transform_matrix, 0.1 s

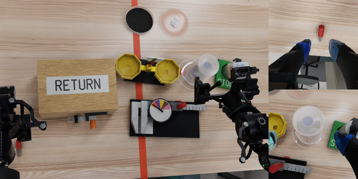R 345 -170 120, 75 8 -66, 11 -99 0, 89. L 200 335 55, -20 -1 -98, 11 -99 -1, 29. Camera 152 207 873, 20 -20 -96, -4 -98 20
right matrix: 0.658 0.107 0.746 0.345 0.073 -0.994 0.078 -0.170 0.750 0.003 -0.662 0.120; gripper: 0.089
left matrix: 0.973 0.108 -0.203 0.200 0.108 -0.994 -0.010 0.335 -0.203 -0.012 -0.979 0.055; gripper: 0.029

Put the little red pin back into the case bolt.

right matrix: 0.655 0.106 0.748 0.345 0.070 -0.994 0.079 -0.167 0.752 0.000 -0.659 0.120; gripper: 0.090
left matrix: 0.972 0.106 -0.209 0.196 0.106 -0.994 -0.015 0.332 -0.209 -0.008 -0.978 0.047; gripper: 0.030
